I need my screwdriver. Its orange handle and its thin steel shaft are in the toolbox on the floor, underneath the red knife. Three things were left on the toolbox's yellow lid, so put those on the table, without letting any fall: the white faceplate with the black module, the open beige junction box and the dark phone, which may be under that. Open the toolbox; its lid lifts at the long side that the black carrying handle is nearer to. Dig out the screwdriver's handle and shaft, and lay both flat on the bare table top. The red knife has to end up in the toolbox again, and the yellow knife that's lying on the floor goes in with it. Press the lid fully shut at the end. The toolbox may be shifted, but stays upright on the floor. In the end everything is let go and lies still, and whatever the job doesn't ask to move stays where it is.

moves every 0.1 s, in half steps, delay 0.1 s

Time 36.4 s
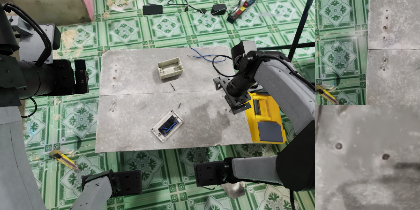C573 R575652305506600496540494408098 L451594291494588547599501510098

R566486549508502496500
R579488556508506494500
R560488545506502494500
R560486543506502494500
R568486549506502494500
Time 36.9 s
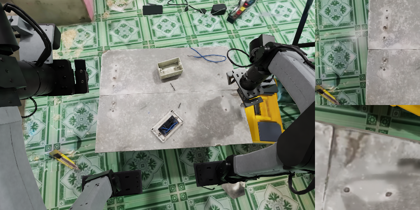C573 R588653312507600496533494406098 L451594291494588547599501510098

R584488552506506494500
R564488539506502494500
R562486539506502494500
R568486545506504494500
R584488552504508494500
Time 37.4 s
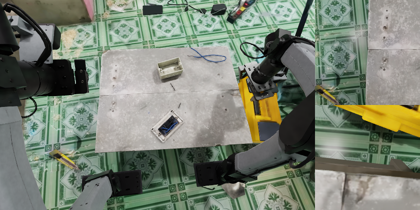C573 R602654320509600497526495404098 L451594291494588547599501510098

R564488539504504494500
R562488535504504494500
R568486539504506494500
R584488546504508494500
R566490533502506494500
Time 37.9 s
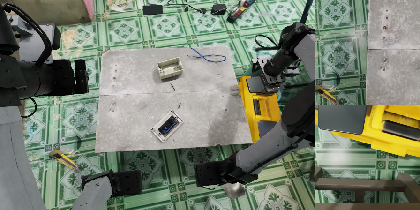C573 R615655328510599497518495402098 L451594291494588547599501510098

R564488533502504494500
R570486537502506494500
R586488546504508492500
R567490531502506494500
R561502529502506494500
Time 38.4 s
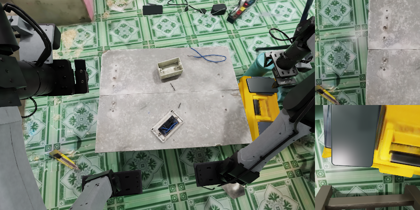C573 R627656334512599496511494401098 L451594291494588547599501510098

R557506529502506494500
R561512529504506494500
R555512521502506494500
R537500514502504496500
R522502509
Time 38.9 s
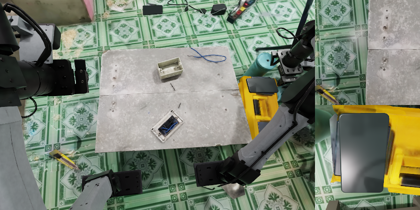C573 R636660338513599495507494400098 L451594291494588547599501510098

R514506507
R512510503
R510516498500502496500
R506522492
R506520492
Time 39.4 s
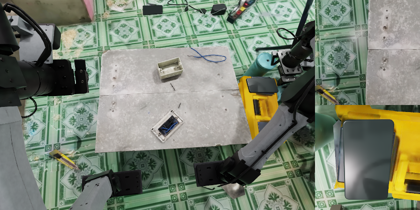C573 R637662339514599497507496400098 L451594291494588547599501510098

R506520492
R504522492
R504516492
R504510492
R506506494
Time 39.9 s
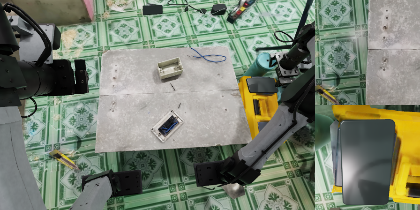C573 R637665339514599496507495400098 L451594291494588547599501510098

R506506494
R506504494
R506506494
R506506494
R506504494
R506506494
R506506494
R506506494
R506506494
R506506494
R504504494
R502502496
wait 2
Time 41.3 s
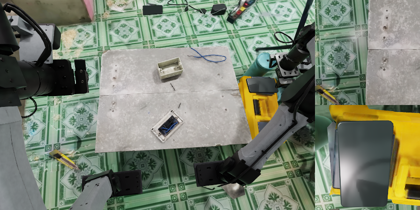C573 R638666338515599496506495400098 L451594291494588547599501510098

hold
R500524498
R498548498
R494566492498502502500
R492568490
R492550492
R494538494498502502500
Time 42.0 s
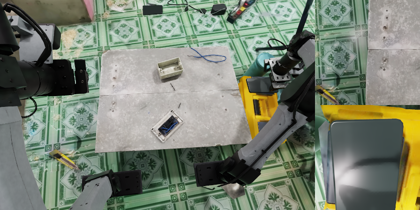C573 R637678337515599495505495400098 L451594291494588547599501510098

R498532498
R498532498
R496526496
R496522496
R498518500
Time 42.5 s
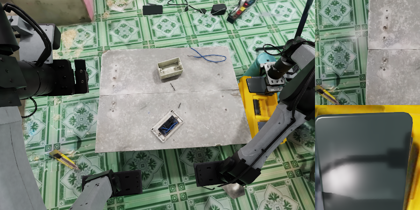C573 R637683337515599495505495400098 L451594291494588547599501510098

R498518500
R498518498
R498520496
R498518498
R498514498
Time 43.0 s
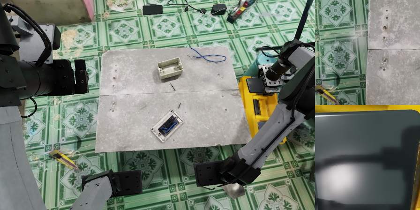C573 R637687337515599496505495400098 L451594291494588547599501510098

R498508498
R498506498
R498506498
R498506498
R498506498498502500460
R498506498498502500460
R498506500500500500460
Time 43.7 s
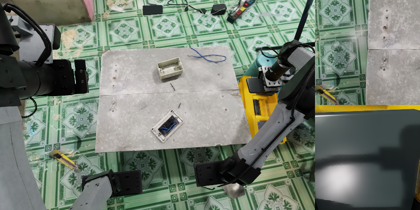C573 R637687337515599495504495400079 L451594291494588547599501510098

R498506500500500500460
R498506500500500500460
R498506500
R498506500
R498506500
R498506500
R498506500
R498506500
R496506498
R496506498
R496472500
R494438502
R490392508
R487346519506498498490
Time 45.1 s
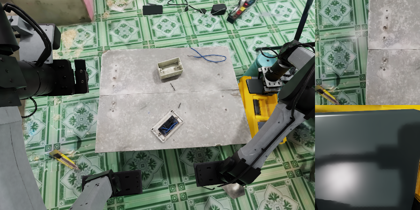C573 R634684332511598486504486401079 L451594291494588547599501510098

R500356540516498493490
R493330556527496487490
R490362548525496489490
R468348538522496493490
R444340533522496493490
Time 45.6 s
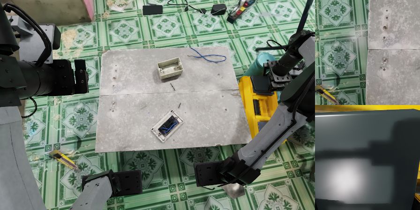C573 R632669333511599488504487401079 L451594291494588547599501510098

R454362532522496493490
R440354535526496491490
R431372523520498495490
R421382514518498497490
R419390516520498497490
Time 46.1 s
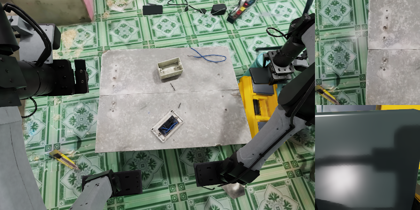C573 R620653335513599490507489401079 L451594291494588547599501510098

R435408509518498499490
R432418501516500499490
R422424494514500501490
R414420492512500501490
R428422496514498501490
